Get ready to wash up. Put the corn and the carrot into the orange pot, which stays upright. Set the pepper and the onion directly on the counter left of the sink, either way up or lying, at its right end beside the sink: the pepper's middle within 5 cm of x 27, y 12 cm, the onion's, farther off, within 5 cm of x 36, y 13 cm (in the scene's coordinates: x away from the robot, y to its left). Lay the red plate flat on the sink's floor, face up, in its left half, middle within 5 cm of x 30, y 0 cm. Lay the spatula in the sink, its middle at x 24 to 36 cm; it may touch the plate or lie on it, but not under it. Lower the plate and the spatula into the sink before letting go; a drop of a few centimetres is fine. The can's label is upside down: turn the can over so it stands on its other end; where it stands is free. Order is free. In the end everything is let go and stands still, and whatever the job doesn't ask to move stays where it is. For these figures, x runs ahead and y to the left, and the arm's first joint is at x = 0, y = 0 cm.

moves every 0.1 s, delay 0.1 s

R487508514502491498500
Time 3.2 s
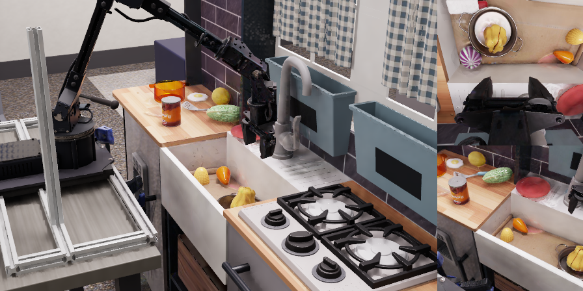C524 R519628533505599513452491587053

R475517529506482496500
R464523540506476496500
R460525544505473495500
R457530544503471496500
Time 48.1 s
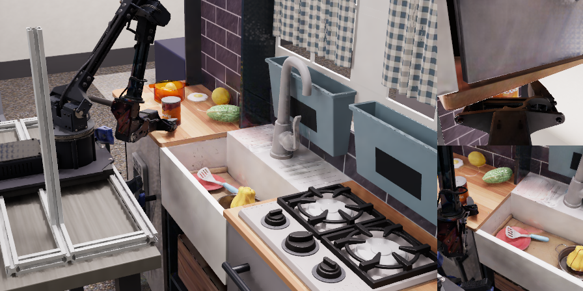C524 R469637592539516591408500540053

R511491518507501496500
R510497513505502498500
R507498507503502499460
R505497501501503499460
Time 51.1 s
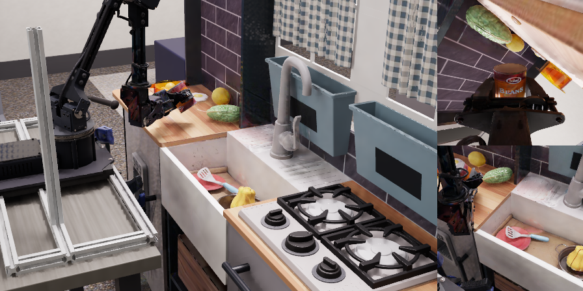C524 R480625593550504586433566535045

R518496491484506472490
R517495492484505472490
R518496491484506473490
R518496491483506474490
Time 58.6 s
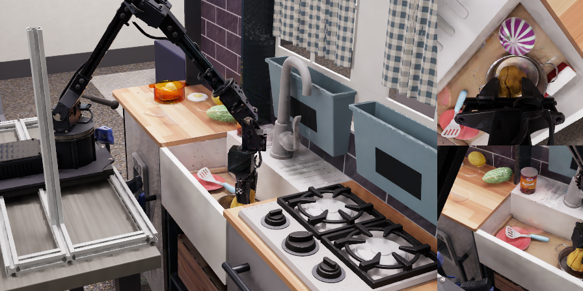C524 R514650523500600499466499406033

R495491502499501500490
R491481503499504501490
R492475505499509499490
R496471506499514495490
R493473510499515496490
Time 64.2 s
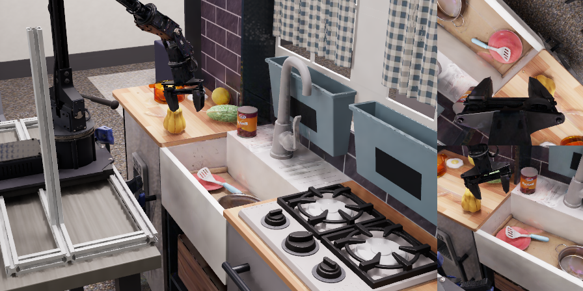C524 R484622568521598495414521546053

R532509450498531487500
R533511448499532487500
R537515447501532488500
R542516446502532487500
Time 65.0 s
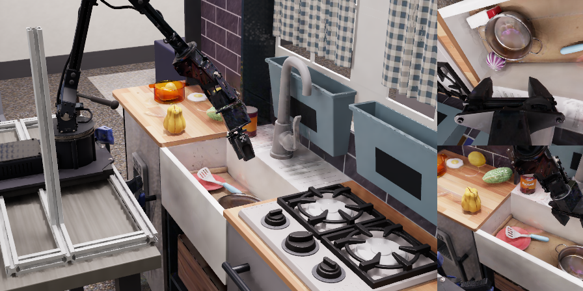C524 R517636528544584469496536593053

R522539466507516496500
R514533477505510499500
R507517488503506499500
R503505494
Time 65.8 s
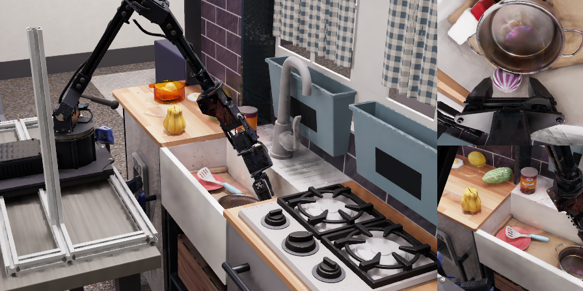C524 R523649519543585469513529595053

R502498498
R502498499
hold
hold
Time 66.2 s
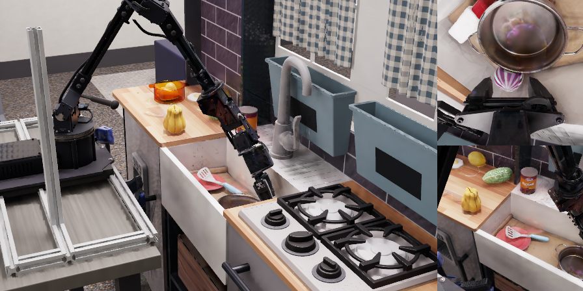C524 R524649518543585469513528595053

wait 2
R501502499
R502505498
R502507498
R500506498
R501506498
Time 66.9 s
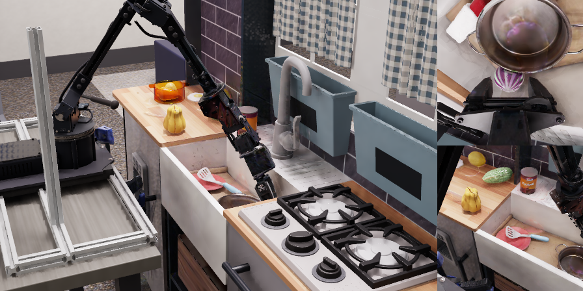C524 R525650518543584468514528595053

R502507498
R502509497
R502509497
R502509497
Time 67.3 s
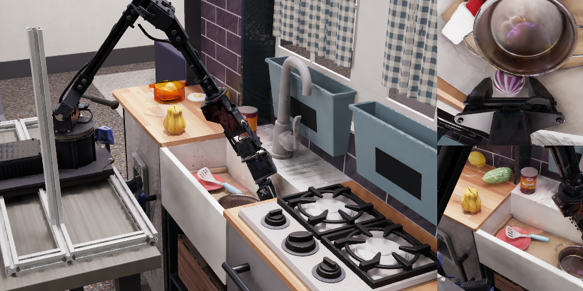C524 R526652517543584468514528595053

R502508497
R500506498
R501506499
R502507498
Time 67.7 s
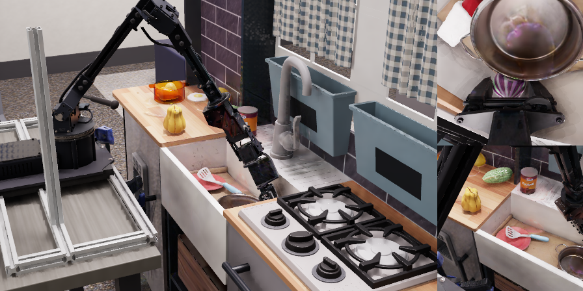C524 R527654516543584468514528595053

R502509498
R501506498
R500503499500499501460
R499502500500499501460
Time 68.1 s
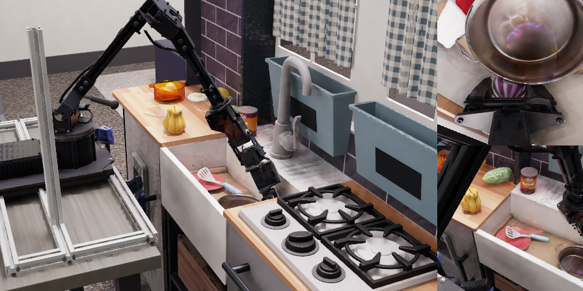C524 R527656515543584468514528595050

R499502500500500501460
R499502500500500501460
R500502500500500501460
hold
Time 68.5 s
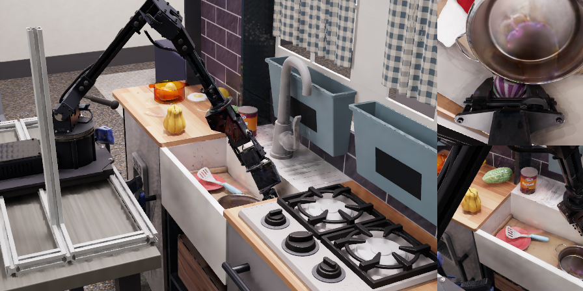C524 R528656515543584469513529595046

hold
hold
hold
hold
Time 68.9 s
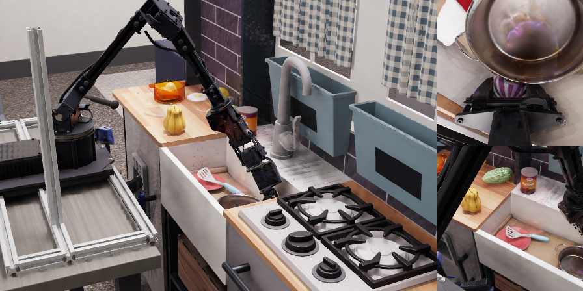C524 R528656515543584469513529595046

R496491501
R494480502499500501490
R494476504
R497473505499500497490
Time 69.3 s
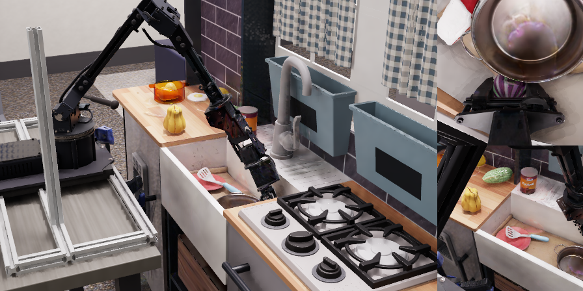C524 R526653516541586469512528595046

R494477509
R492480512
R492485514500498499490
R494488513500497499490
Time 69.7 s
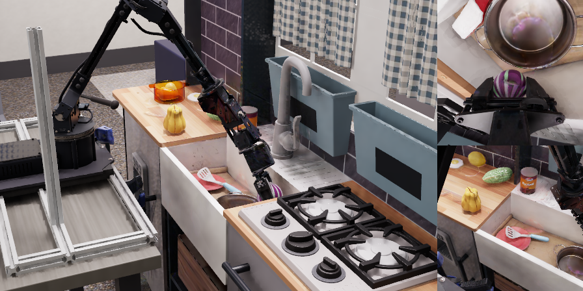C524 R524647518542585469514528595046

R495490510
R495491509
R495492508499498500490
R495492508
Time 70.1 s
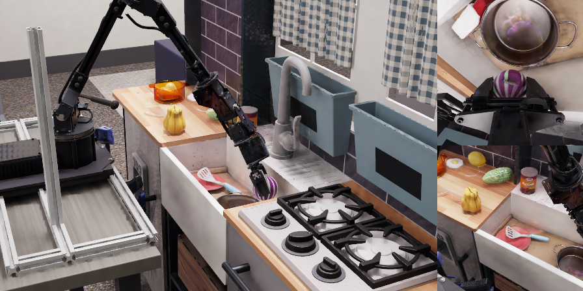C524 R521644521543585470512528595046

R496492508
R497492507
R498494505
R499495503
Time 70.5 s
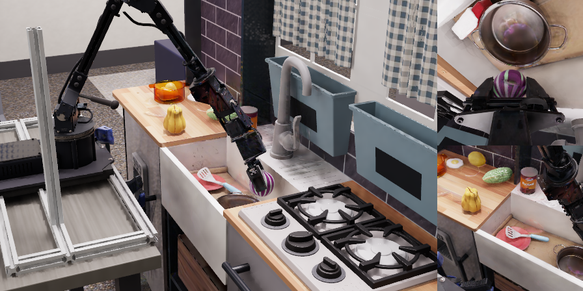C524 R520643523543585470511528595045

R499496502
R499496502
R499495502
R499495502
R501497501
hold
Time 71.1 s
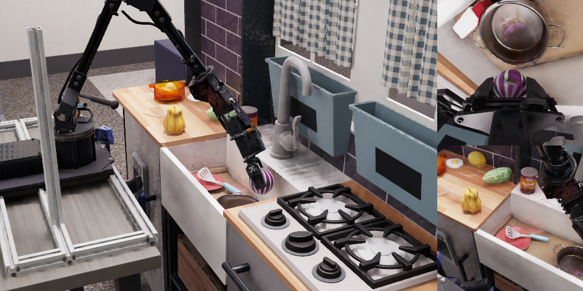C524 R520642523543585470511529595045

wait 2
R488492519500496501490
R478484537500492501490
R475480553501487500490
R474480559501484499490
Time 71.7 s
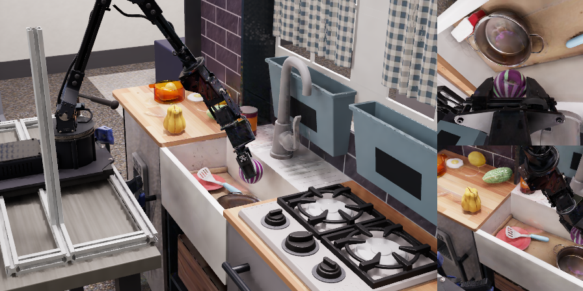C524 R514639532543586472505529596045

R474482563501483499490
R475484565501482499490
R479484568503482498490
R480485570504482497490
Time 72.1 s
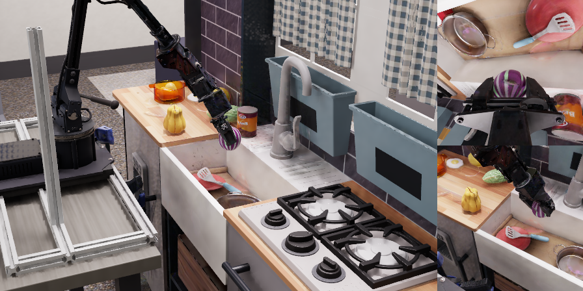C524 R502632559549586485483527595045

R481491566504484498490
R482495564504486500490
R485500551502490501490
R488505540501492501490
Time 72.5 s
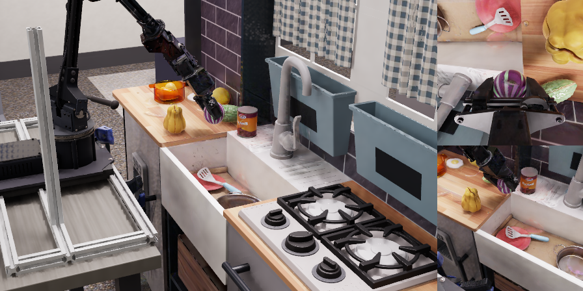C524 R496628580552585497468522592045

R493513525500494501490
R497518516499497501490
R499519506
R498517500498499501490
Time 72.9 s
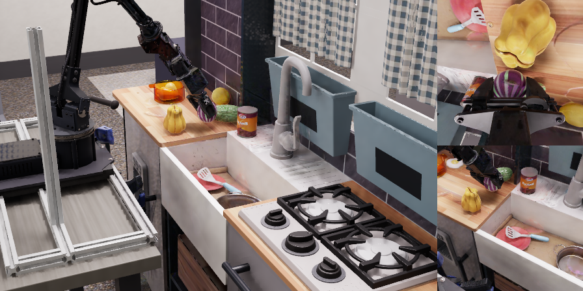C524 R493632588550587499463522590045

R499511499498498501514
R501506501500499500509
R501504501500499500507
R501503501
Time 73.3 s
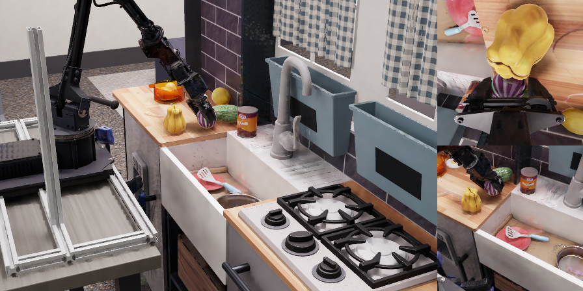C524 R493634588550587499463522590052

R501504501
R501504500
R501503501
hold
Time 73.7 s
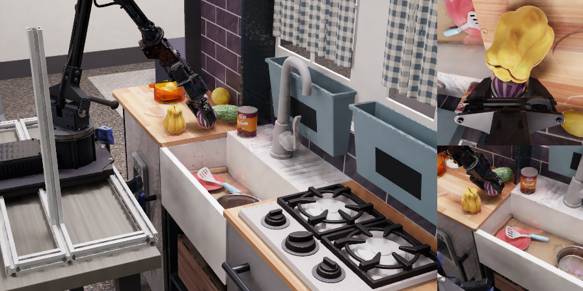C524 R493635588550587499463522590053

hold
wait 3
R497493499
R494485500500501500500
R491478500
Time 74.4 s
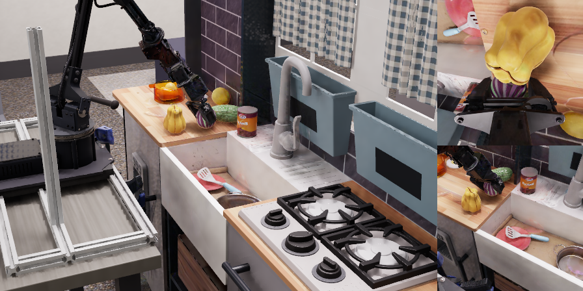C524 R493635589550587499462523589053

R488473501
R487457502502501499500
R486443504503500499500
R492459505504500499500
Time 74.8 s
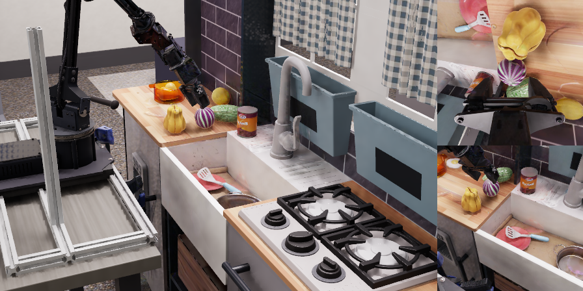C524 R487620588550587497462524589053

R497482505504500499500
R498496501
R498498500
R498499499
R498499499
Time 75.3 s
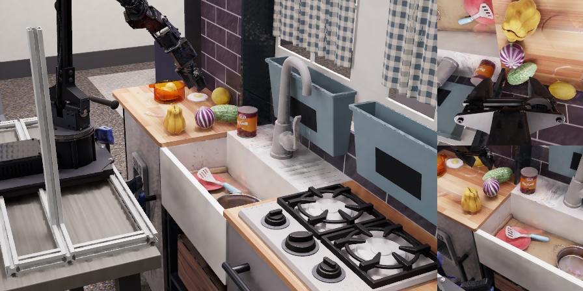C524 R487616589551586501462522590053

hold
hold
hold
hold
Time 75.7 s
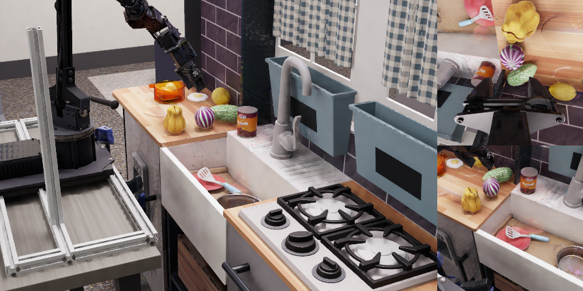C524 R487616589550586500462522590053

hold
hold
hold
hold
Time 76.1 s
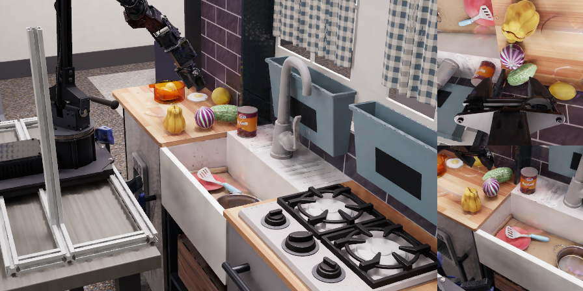C524 R487616589551586501462522590053

hold
hold
hold
hold
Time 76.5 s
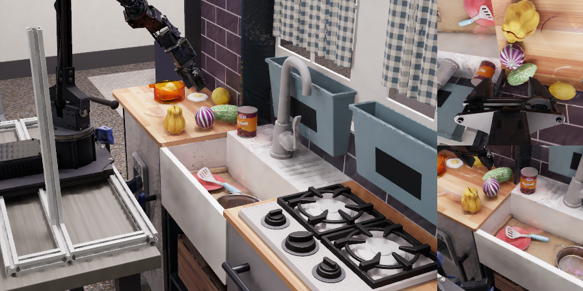C524 R487616589551586501462522590053

hold
hold
hold
hold
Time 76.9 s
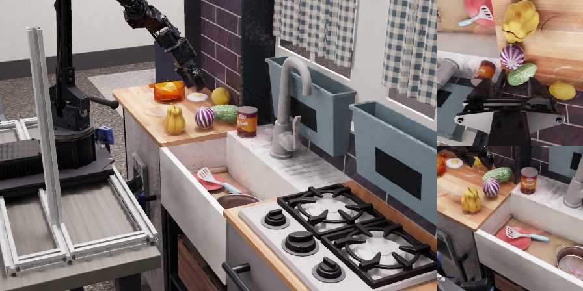C524 R487616589551586501462522590053

done
